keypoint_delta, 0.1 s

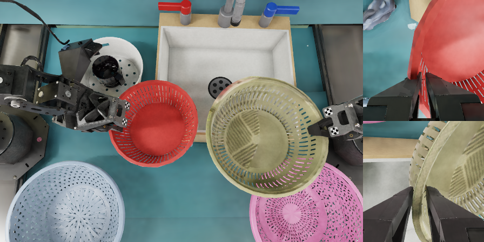R 259 448 112, -47 88 -4, -87 -47 -16, 12. L -133 500 135, 43 90 -2, 90 -43 -10, 2. Camera 677, 0 96 28, 100 0 0

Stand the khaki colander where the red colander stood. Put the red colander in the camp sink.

R476505480496497484518509482 L521510528490504519497499513
